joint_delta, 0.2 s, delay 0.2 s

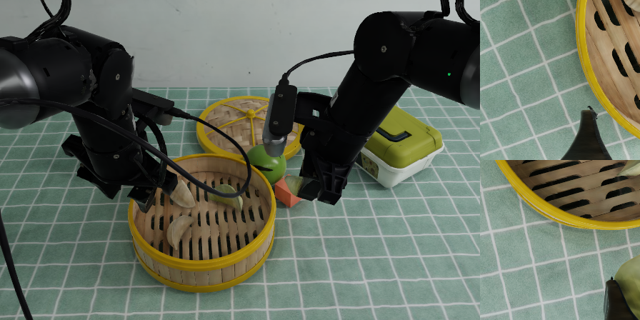R joints 26 111 -95 10 66 -56, 381 -73 131, 14 24 -96, 98 -19 9, 24. L joints -23 105 -86 7 64 -2, 382 162 114, 19 4 -98, -39 -91 -11, 45. Camera 11 27 510, 74 -2 -67, -2 -100 1

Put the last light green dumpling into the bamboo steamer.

R619619362477490832487 L665438577478510598526
